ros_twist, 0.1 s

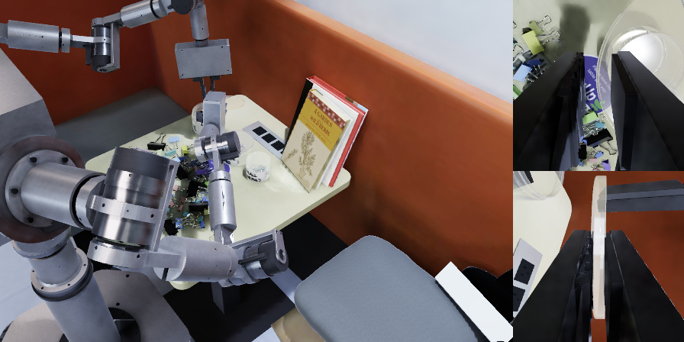R 491 57 176, 67 68 -30, 23 19 95, 6. L 490 114 179, -2 -10 -99, 83 -56 4, 13. Camera -107 -822 939, 46 56 -69, 77 -64 -1

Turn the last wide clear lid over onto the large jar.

right_twist: {linear: {x: 0.000, y: 0.000, z: 0.000}, angular: {x: 0.00, y: 0.00, z: 0.00}}
right_gripper: {position: 0.000}
left_twist: {linear: {x: -0.008, y: 0.012, z: 0.133}, angular: {x: 0.02, y: 0.01, z: 0.00}}
left_gripper: {position: 0.019}
